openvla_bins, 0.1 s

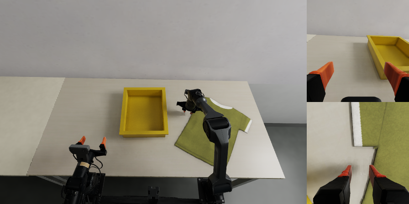R 228 58 1127, 3 45 89, 96 25 -16, 36. L -297 188 862, 7 -67 74, 100 3 -8, 100. Camera 996, 2 -56 -83

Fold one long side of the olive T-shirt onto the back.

129 128 128 128 129 130 93 128 128 128 128 128 128 255
